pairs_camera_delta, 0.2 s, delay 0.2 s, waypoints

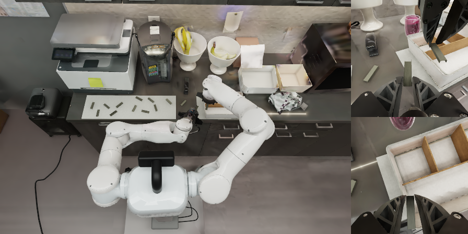R 198 -85 1274, 7 22 97, 95 29 -13, 12. L 114 -29 1262, 35 -41 84, 90 39 -18, 14. Camera 1167, 2 -48 -88

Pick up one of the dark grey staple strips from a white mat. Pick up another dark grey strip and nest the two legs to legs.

R: position x=+28 y=-4 z=+1 rotation rx=-1.1 ry=+1.6 rz=+4.2 grip=-3 | L: position x=+38 y=+1 z=-2 rotation rx=-0.1 ry=+0.2 rz=-0.6 grip=-5
